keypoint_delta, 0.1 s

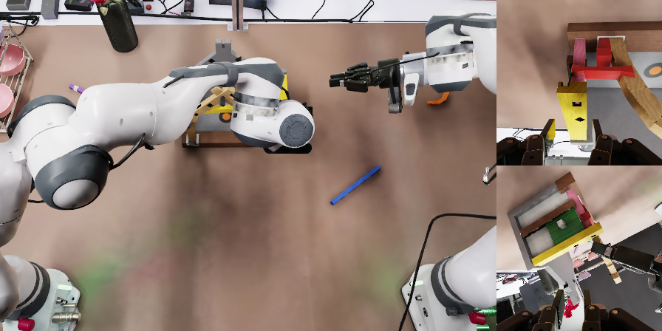R 250 895 714, -94 33 9, -23 -40 -89, 25. L 112 959 668, 1 74 68, -100 1 0, 45. Camera 1147, 1 89 45, 100 -1 0

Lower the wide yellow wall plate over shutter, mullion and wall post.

R492563510493490490502504493 L500500500496500500505500500
